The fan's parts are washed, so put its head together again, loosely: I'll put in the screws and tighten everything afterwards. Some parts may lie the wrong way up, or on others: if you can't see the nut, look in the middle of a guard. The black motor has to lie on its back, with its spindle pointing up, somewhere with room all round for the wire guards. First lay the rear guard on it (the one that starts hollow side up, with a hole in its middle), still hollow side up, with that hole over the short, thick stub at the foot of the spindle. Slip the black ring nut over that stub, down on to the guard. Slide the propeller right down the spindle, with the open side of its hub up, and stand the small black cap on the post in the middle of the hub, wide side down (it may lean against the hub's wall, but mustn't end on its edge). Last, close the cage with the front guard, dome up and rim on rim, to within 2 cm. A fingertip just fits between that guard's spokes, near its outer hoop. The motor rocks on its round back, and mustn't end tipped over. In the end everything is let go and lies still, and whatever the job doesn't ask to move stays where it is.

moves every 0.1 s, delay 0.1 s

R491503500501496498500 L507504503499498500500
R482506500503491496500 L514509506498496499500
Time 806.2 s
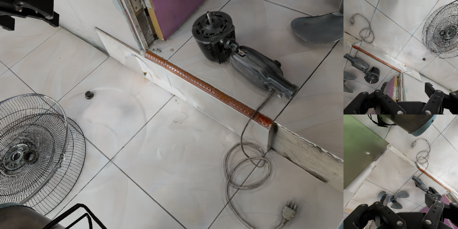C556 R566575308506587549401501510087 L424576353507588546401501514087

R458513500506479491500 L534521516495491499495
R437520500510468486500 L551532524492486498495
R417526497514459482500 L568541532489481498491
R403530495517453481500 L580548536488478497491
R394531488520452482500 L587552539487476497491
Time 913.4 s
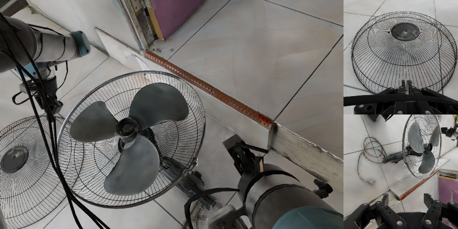C556 R509630300489580559456443570083 L339708392474585455414501551009

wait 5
L499501500
L499502500
L499503499
L498504498
L498505497
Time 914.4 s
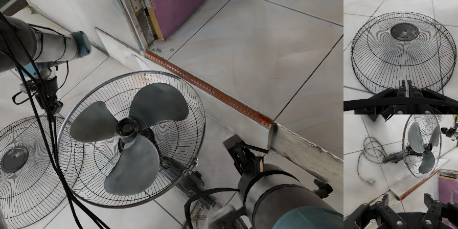C556 R509630300489580559456443570083 L339707392473586455415501552009

L498506497
L498507496
L498508496
L498508495
L497508495
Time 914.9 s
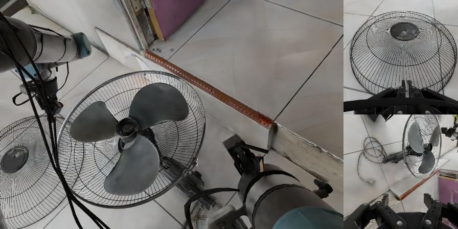C556 R509630300489580559456443570083 L339708391473586456415500552009

L497508495
L497509495
L498510494
L500500500500500500500
L500500500
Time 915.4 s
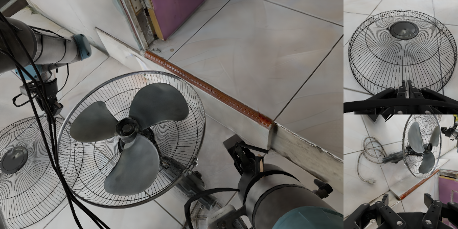C556 R509630300489580559456443570083 L339709391473586456415500552009

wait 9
L501498498
L503495497498499500500
L504496497498500500500
L504497497
L503498498
L502499499
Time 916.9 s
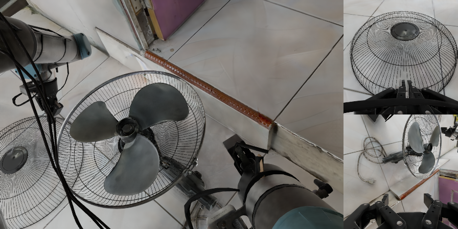C556 R509630300489580559456443570083 L339708391473585455415501552009

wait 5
L500501499
L499502499
L499503498
L498504498
L498505498
L498506498
L497506497
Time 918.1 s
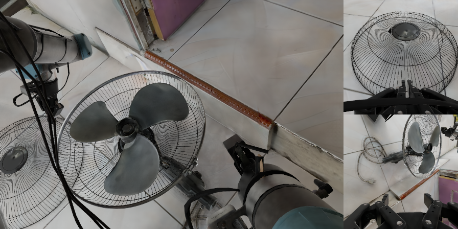C556 R509630300489580559456443570083 L340708390473585455415501552009

L497507496
L497508496
L497509495
L500500500
hold
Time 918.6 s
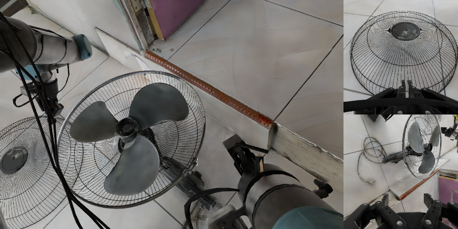C556 R509630300489580559456443570083 L339709390473585456415500552008

hold
hold
hold
hold
hold
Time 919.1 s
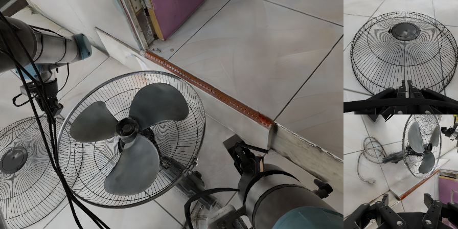C556 R509630300489580559456443570083 L339709390473585455415501552008

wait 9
L499499501501499500500
L497497503
L496498504501497500500
L495498505501496500500
L496499503500497500500
L497499502
L498499501
hold
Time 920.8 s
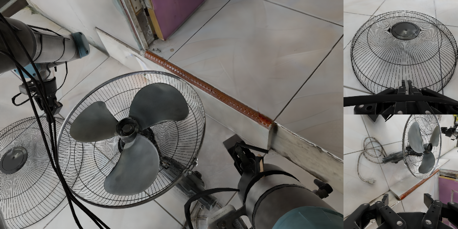C556 R509630300489580559456443570083 L338708391474585455413500550008

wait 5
L500501499
L499502499
L499503498
L499504498
L499504498
L499503498
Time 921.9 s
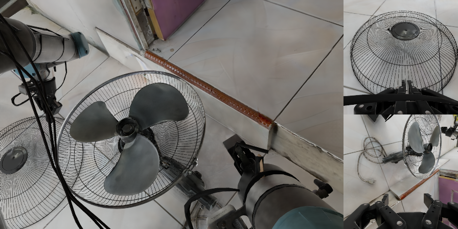C556 R509630300489580559456443570083 L338709391475585455413500549008

L500502499500500500495
L500502499500500500495
L500502499500500500495
L500502498
L499503498
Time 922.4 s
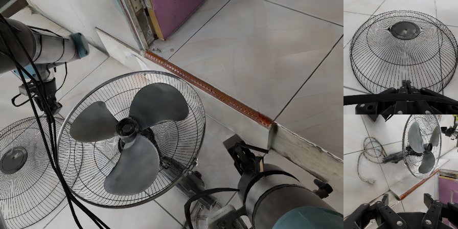C556 R509630300489580559456443570083 L338709391475586455413500549004

L499504498
L499505497
L498506497
L500500500
hold
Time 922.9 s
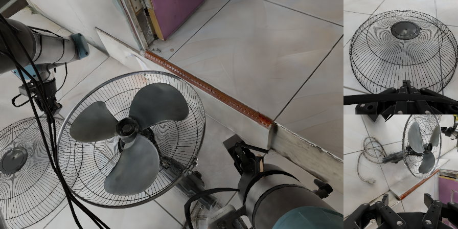C556 R509630300489580559456443570083 L338709391475586455413500549004

hold
hold
hold
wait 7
L499496502500499500496
L499492505499498500514
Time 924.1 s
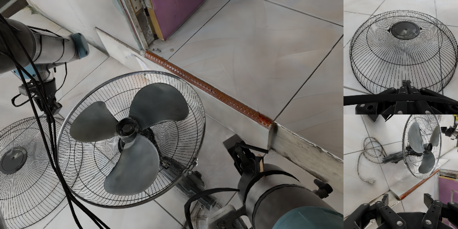C556 R509630300489580559456443570083 L337709391475586455413500549004

L493491509499493500505
L487491513500489500505
L480495513500485500508
L476498513500483500494
L477501509500485500500
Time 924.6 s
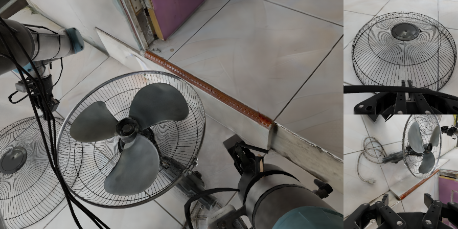C556 R509630300489580559456443570083 L335707393478585453409500542009

L480504506500487500500
L487504503500491500500
L492503502500495500500
L496501501500497500500
L498500501
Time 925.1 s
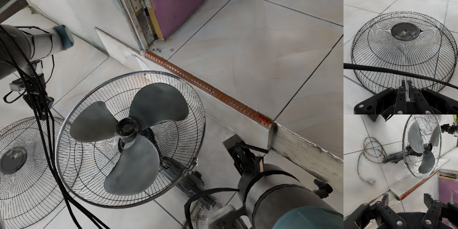C556 R509630300489580559456443570083 L329708395484585450405500531009

hold
hold
hold
hold
hold
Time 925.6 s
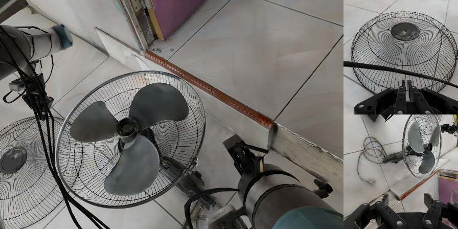C556 R509630300489580559456443570083 L329708395484585450405500530009

L500502499
L500503498
L500504498
L499505497
L499506496
L499506496
L499507496
L499506496
L499506496
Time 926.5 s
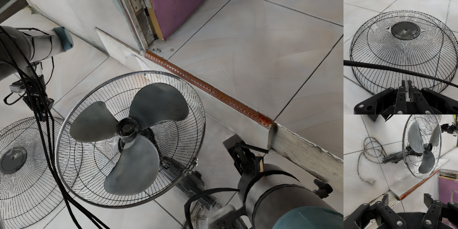C556 R509630300489580559456443570083 L329710394485585450405500530009

L499506496
L498506496500500500495
L498506496500500500495
L498506496500500500495
L498507496
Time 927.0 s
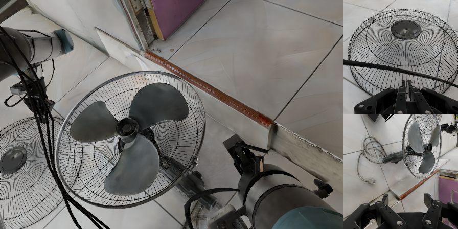C556 R509630300489580559456443570083 L328711393485585450405500530006

L499507496
L499507496
L499507496
L498507495
L498506496
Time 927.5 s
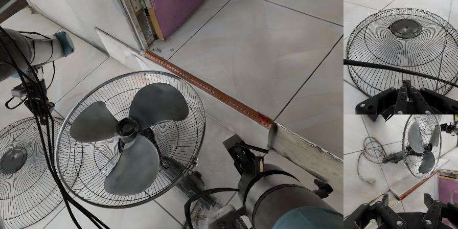C556 R509630300489580559456443570083 L328713392485585450404500530004

L499504497
L499503498
L499502499
L500501499
hold
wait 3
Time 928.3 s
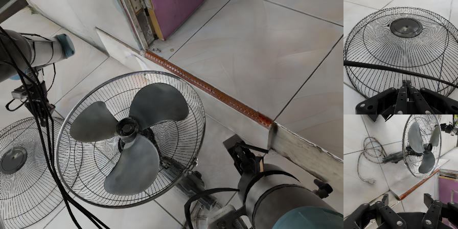C556 R509630300489580559456443570083 L328715391485585450405500530004

hold
hold
L500499501500500500490
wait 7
L499489498502500499497
L498477496504500499497
L494449491509500497497
L491424486513500496497
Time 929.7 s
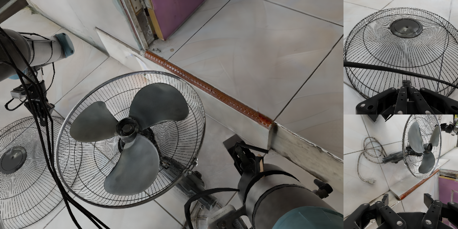C556 R509630300489580559456443570083 L328712391485586451405500530003

L487406479516500494497
L484395472518500494497
L481392464517500494497
L479392457517500494497
L476395448516500495497
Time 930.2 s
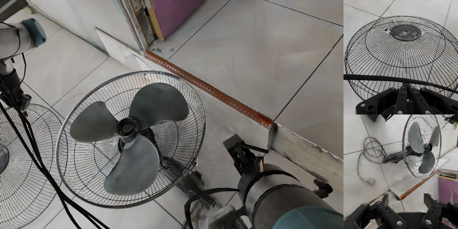C556 R509630300489580559456443570083 L324685385489593465405500530003

L474398442515500495497
L472403434513500495497
L471407428512500496497
L473413423510500496497
L475417421509499497497
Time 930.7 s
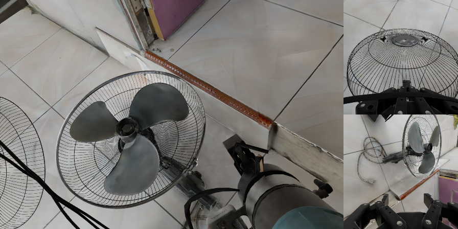C556 R509630300489580559456443570083 L317655368494598480405500530003

L492418433507496498497
L508418446505492499497
L529416464503488500497
L544415477502485500497
L555413487501483501497
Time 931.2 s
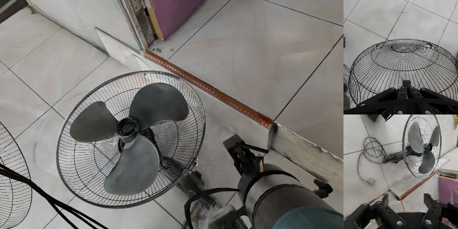C556 R509630300489580559456443570083 L317630350496599486403500525003

L561412494500483501497
L564411496500482501497
L565411497500482501497
L567413497500481501497
L569416497500481502497
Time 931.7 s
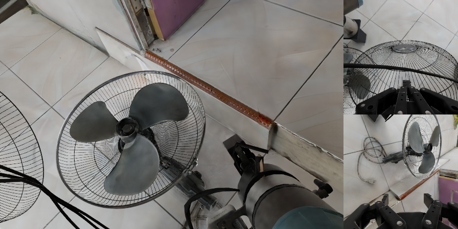C556 R509630300489580559456443570083 L334604348498599486400499507003

L572423497499480501497
L575429497499480501497
L580439496499479500497
L584447496499479500497
L590458496499478500497
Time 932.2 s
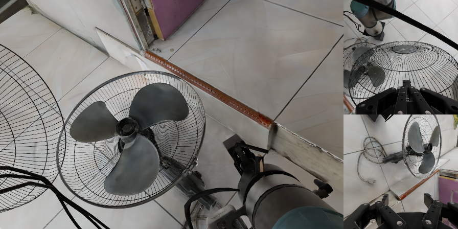C556 R509630300489580559456443570083 L356582349500599485401498487003

L594466495499478500497
L599477495499477499497
L603485495499477499497
L606491494499476498497
L608496494499476498497
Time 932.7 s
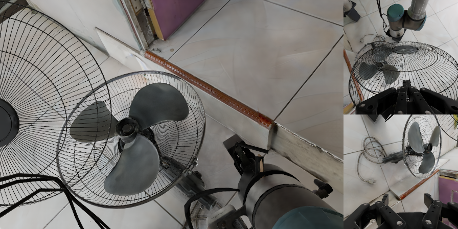C556 R509630300489580559456443570083 L385572349504599484407498464003

L609499494499475498497
L609500494498475498497
L601500495499477498497
L593501495499479498497
L573501495499484498497
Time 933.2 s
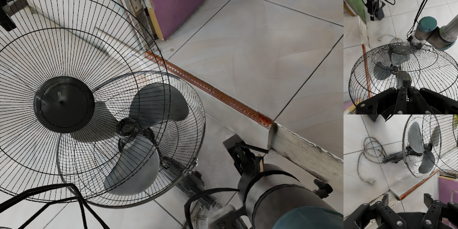C556 R509630300489580559456443570083 L417571350510598485418499442003

L556501496499488499497
L536500497499492499497
L522500498500495499497
L512500499
L506500499
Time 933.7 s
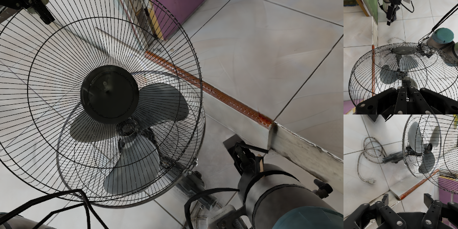C556 R509630300489580559456443570083 L432572349513598486426500433003

L503500500
hold
hold
hold
hold
